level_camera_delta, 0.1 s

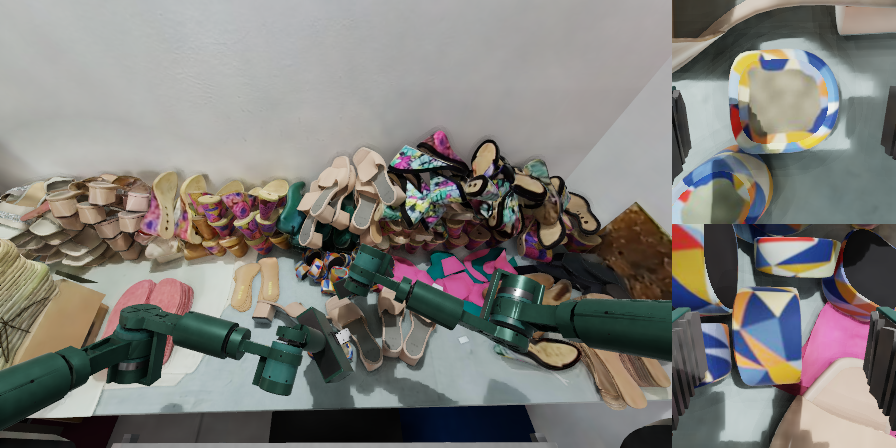R 97 748 418, 18 82 55, 90 -36 24, 57. L 10 763 210, 29 94 18, 47 2 -88, 70. Base. Camera 836, 0 77 64, 100 0 0

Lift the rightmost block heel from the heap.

R501502500500500500499 L500500500500500500499 B500500500
